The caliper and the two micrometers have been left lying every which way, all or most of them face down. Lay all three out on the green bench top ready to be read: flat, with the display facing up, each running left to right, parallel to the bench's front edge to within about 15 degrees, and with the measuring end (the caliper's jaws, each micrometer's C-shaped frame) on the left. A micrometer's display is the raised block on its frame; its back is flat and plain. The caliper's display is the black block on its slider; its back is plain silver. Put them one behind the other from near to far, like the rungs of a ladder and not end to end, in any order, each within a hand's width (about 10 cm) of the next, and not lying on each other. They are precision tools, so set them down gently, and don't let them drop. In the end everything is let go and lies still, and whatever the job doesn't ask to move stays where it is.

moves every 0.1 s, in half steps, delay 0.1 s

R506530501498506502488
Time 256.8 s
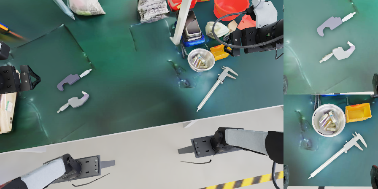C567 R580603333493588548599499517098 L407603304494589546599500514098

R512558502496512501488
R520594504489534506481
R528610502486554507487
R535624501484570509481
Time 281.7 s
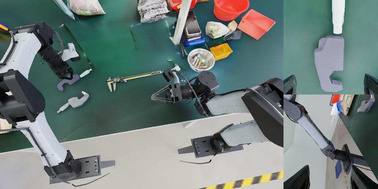C567 R509636302401500486496596528050 L406659344500600501564501423078

L491506494
L495502497
hold
hold
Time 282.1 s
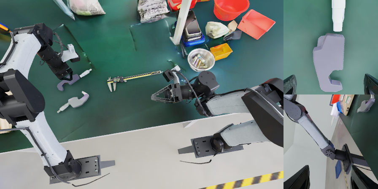C567 R509636302401500486496596528050 L406660344500600500565500424078

hold
hold
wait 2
L500532502
L497566505
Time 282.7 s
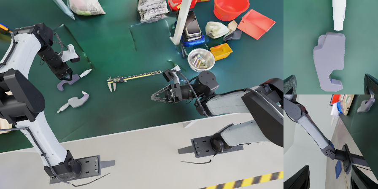C567 R509636302401500486496596528050 L405661344499600500565501424078

L498584500
L499586494
L499552494
L499520496
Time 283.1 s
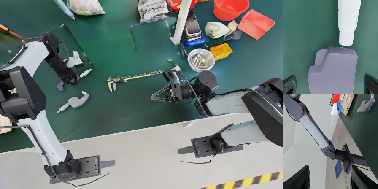C567 R509636302401500486496596528050 L405674344499600499565500424078

L498500502
L497496504
L499496504
L499496504
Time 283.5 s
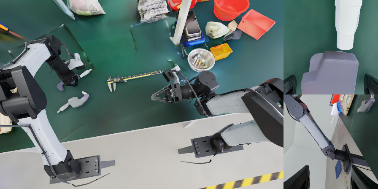C567 R509636302401500486496596528050 L405676344499600499565499424078

L500496502502500500460
L500496502500500500460
L500496500500500500460
L500496502500500500460
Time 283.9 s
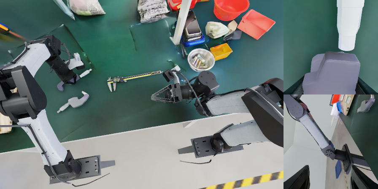C567 R509636302401500486496596528050 L405676344499600499565500424049

L500496502500500500460
L500496502500500500460
L500496502
L499496504
L499496504
L499496506
L499496506
L499496506
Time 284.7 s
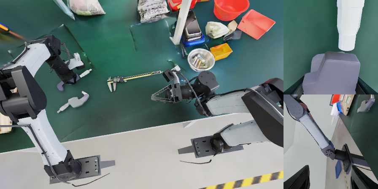C567 R509636302401500486496596528050 L405676344499600499565500424049

L499496504
L499496504
L500496502
L500496502
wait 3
L509468498504502499490
L517436495506506499490
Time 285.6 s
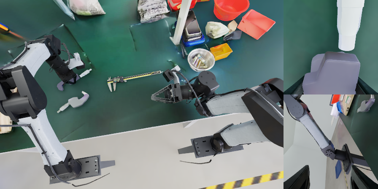C567 R509636302401500486496596528050 L405676344499600499564500424049

L534416493526522495490
L551396500550538494490
L569394490562554488490
L587410475560564484490
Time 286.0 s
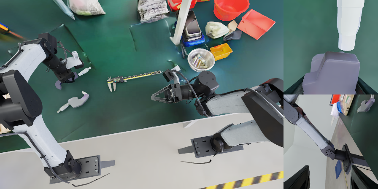C567 R509636302401500486496596528050 L407667344500599512558510419049

R500500498 L601436467558572483490
L608452461557574483490
L619454459557576483490
L625448458561576482490
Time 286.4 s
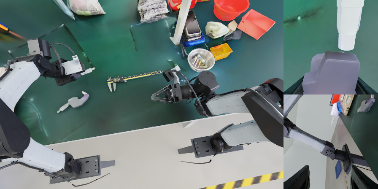C567 R509636302401500486496596528050 L417657341512589543533537413049

R502500498500498500500 L632448455561578482490
L636450452561578482490
L641452449561578482490
L642456445561576482490
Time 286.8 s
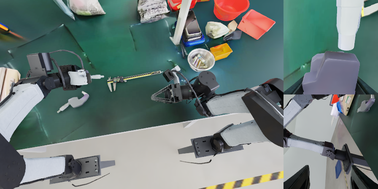C567 R509636302401500486496596528050 L432650338534570563506565424049

L641456439559576481490
L638458434557576481490
L634460431557574483490
L633462427555574482490
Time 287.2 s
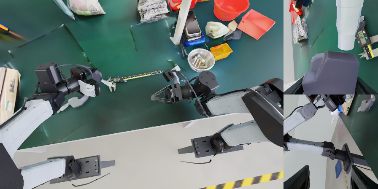C567 R509636302401500485496596528050 L451644334560545567489587452049

L630464424552574484490
L624472423550572486490
L617484424546572487490
R500498500 L612492423543570490490
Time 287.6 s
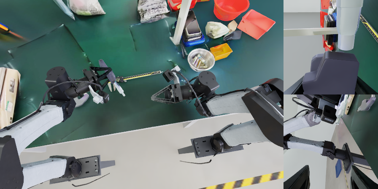C567 R509636302401500485496596528050 L469635329582517554485598492049

L608490422538564491490
L605484423536558493490
L593480433526544495490
L580472447517530497490
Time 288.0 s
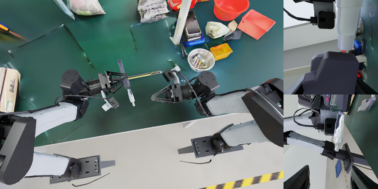C567 R509636302401500485496596528050 L486632320595504530491598518049

L550472467513518497490
L526476483511510496490
L510484490507504497490
L508486491507504497490
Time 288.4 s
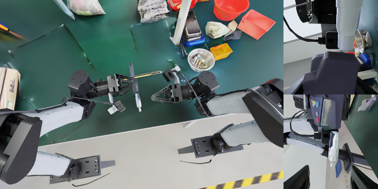C567 R509636302401500485496596528050 L494630316598502521493597523049

L506488491504504499490
L506488491504504499490
L506490491
L506490493
L503490495
L501490496
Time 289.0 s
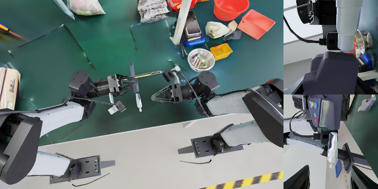C567 R509636302401500485496596528050 L494630316598501520494597524049

L501492496
L501494496
L501494496
L500494498
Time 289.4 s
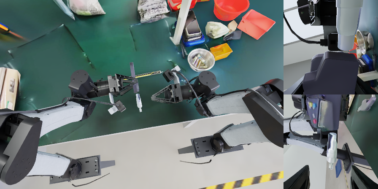C567 R509636302401500485496596528050 L494629315598501519494597524049

hold
hold
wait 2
R469500494498500502500
R436500485495502503500
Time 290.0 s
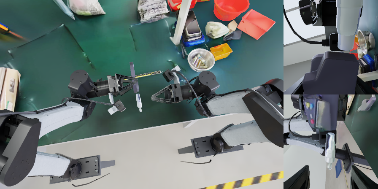C567 R508636301401500485495596528050 L494629315598501519494597525049

R415502487
R412500503496508501500
R440496514498510502500
R466498518500510502500
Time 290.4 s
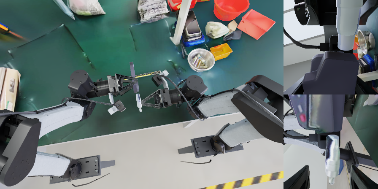C567 R497636297402499481494596527050 L494629315598501519494597525049

R484502517498508500500
R487502512
R488500508
R489500506
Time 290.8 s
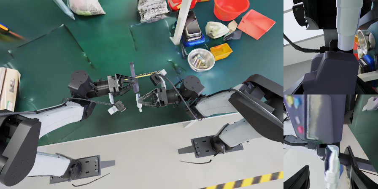C567 R495636298401499485494596527050 L494629315598501519494597525049

R491502504498502500460
R495504503498502500460
R498502502498500500472
R498498502500500500483
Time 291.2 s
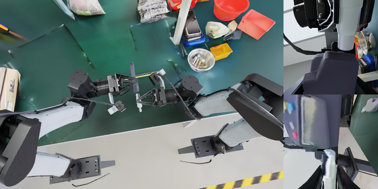C567 R494636299401499485495596527018 L495628315598501519494597525049

R498498502500500500484
R498498502500500500484
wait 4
L500502500500498500526
L500502500500498500526
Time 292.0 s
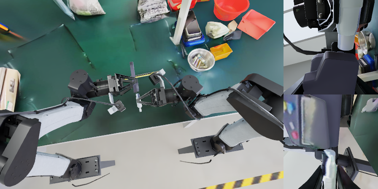C567 R494636299401499485495596527018 L494628315598501519494597525050

L500504500500500500522
R502490498507500506490 L498508500
R502488498507500506490 L498508500
R502492498505500503490 L498510500
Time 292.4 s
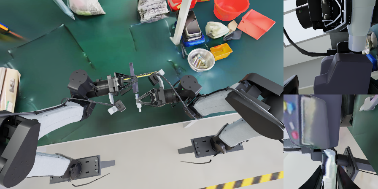C567 R494637299401500486496597524018 L495628315598500519495596527074

R529498508506502499490 L466512495
R555500519509504498490 L433514490
R560502524520510490490 L389524482489496502500
R554504515530512482490 L367530471483494505500
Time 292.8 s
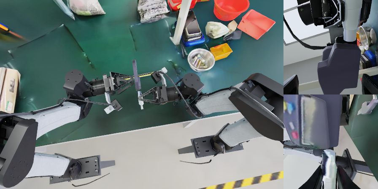C567 R497637303401502490500597524018 L488627316598500522494596527074

R539502508546510477490 L382532466468488506500
R530496514560508475490 L409530465462482507500
R520492531569508471490 L429524469460476506500
R513482547578504469490 L435524481460470508500
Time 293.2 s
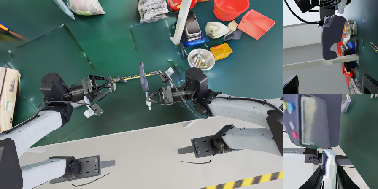C567 R504643303403523495521593530018 L469631314594508532489599506074

R509482555584496460490 L431528490457462512505
R505488556585490454490 L427530499454456513505
R502496560584478448490 L420522510458450518506
R499502557579468443490 L417520516455448519500
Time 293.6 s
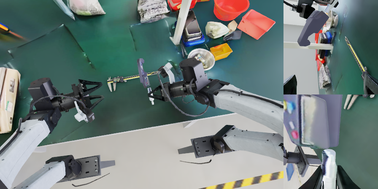C567 R506644310413550505544572554018 L459636310586525545487595471079

R495516554572458437490 L413524515449444522500
R494526552566452434490 L409530514444442523500
R492530549558444434490 L407534514442438523500
R492530547550438435490 L405538513438436524500
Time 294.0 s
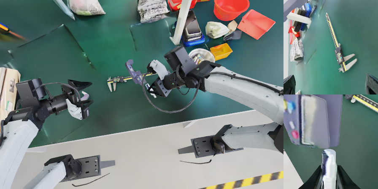C567 R506648316436577507550535579018 L447640310568550554489580441081

R495532544541432437490 L406544512434434523500
R494534540535428438490 L406548510432432525500
R495538536524424440490 L409552506431430527500
R494542531518422440490 L414552503431430529500
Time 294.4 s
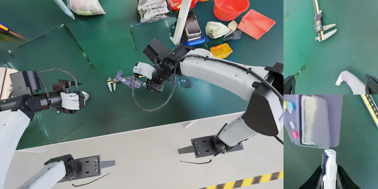C567 R506654322467594504527505596018 L434645311543576549502554416081

R494552527510426449490 L420552502429430530500
R495560524505432454490 L427550499429432530500
R499566516502454470490 L435546499434438532500
R500570510499472484490 L442544496440444533500
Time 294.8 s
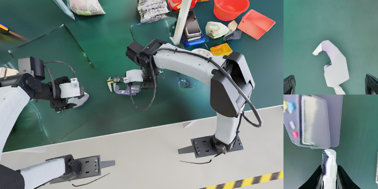C567 R504663327494600502491498600018 L423652311518595525524520405081

R504556503497486493490 L452548496456456528500
R506548493495494497490 L460552498467466522500
R513546484493498496490 L473536494479478512500
R517546479489500494490 L485520493488488508500
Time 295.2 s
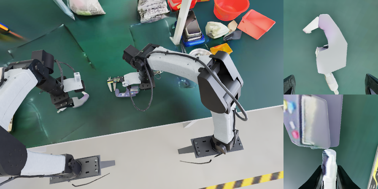C567 R502669330496600506482494598018 L417658311502600504541503409081

R519540477487500493490 L493508494493494503500
R517532479489500494490 L497506493494496501500
R517526479489500494490 L499506494494496501500
R517524479489502494490 L499508494494496499500
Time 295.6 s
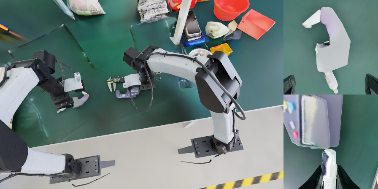C567 R503672330497600505481494598018 L416659311500600503544503410081

R515524478489502496490 L499508496
R515524478489502496490 L501506496
R512522482491502496490 L500504498
R507514487492502498490
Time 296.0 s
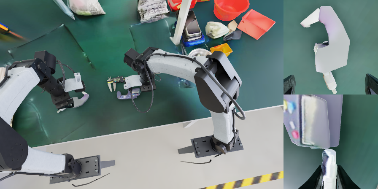C567 R504673329499600504481496598018 L415660311500600501545501411081

R502506490
R502504492
R502504492
R502504492
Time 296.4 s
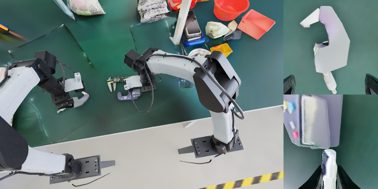C567 R504674328499600503481497598018 L415660311500600501545501411081

R501504494
R501502496
R501502496
hold
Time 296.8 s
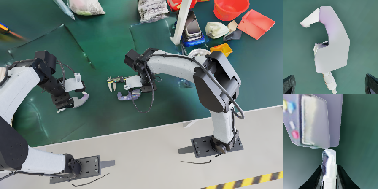C567 R504674328499600502482498598018 L415660311500600501545501411081

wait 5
R500500498500500500536 L504532501
R500498498500500500536 L505564503500502502500
R500494500500500498525 L505588495
R502490509 L506598479490502500500
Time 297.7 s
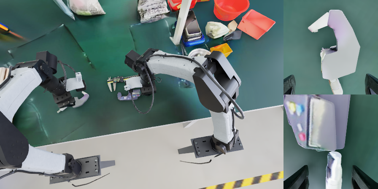C567 R504675326498600499482501598052 L415665314499600504545504411081

R502460511506502501500 L505566476492500500500
R501432515509504504500 L502536478494500501500
R496404518512514523500 L504516482
R487380526516524542500 L503512486
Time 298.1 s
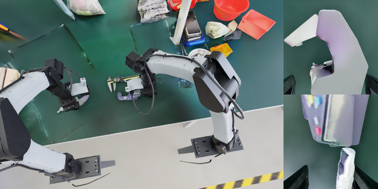C567 R506674323500600494482506598052 L416673313500600501544501410081

R490386520515532556500 L501512484
R498414518511536557500 L503512484
R508452510503528535500 L502508488498500502460
R509472508501516516500 L501502494500500502460
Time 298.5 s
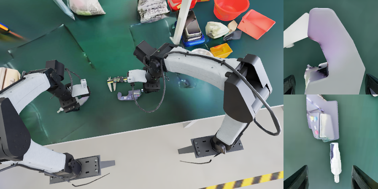C567 R503661324473596500495498600052 L416675311500600500544500410071

R503476515505510507500 L498500500500500502460
R502474521509508506500 L498500498500500502460
R503474523511506504500 L498498498500500502460
R505474524511506504500 L498498498500500500460
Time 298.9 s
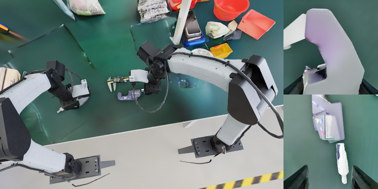C567 R503661322469595497499502600052 L416675311500600500544500410054

R506476522512504502500
R507482518510504500500
R504492511506502499500
R502498509
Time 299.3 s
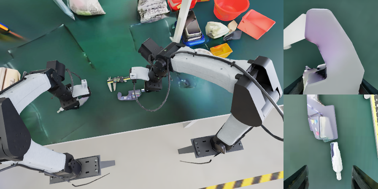C567 R504658324467594501500499600052 L416675311500600500544500410054

R501498506
R501498504
hold
hold
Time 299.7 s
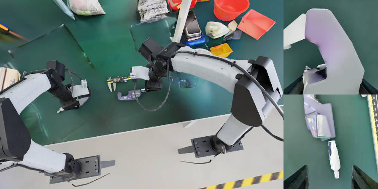C567 R504658325468595503501498600052 L416675311500600500544500410054

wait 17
R500492492500506512500 L508470500502500498490
R501482484499512526500 L515440499504498499490
R508480471495520546500 L535414507527492485490
R514488460485524556500 L552400527553488472490
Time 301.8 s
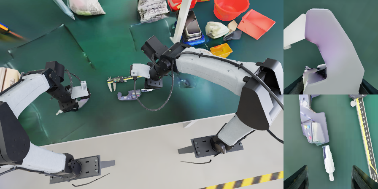C567 R503654327457590509505492600052 L417671307500600498544498410054

R514498452477520563500 L575406523564486454490
R511504447470516565500 L593424507559490441490
R510504443468508567500 L608440500549496430490
R510504439466500567500 L620440500546504424490
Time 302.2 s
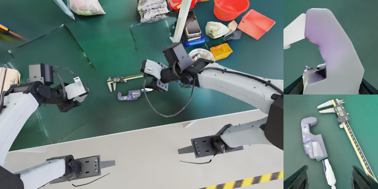C567 R503648326427567518518494598052 L427657310517593533549521416054

R511504437467492563500 L631438500541512419490
R511506435466484556500 L638436495535520417490
R511510435467478551500 L643436488527530416490
R511512437469474545500 L644436484521536418490
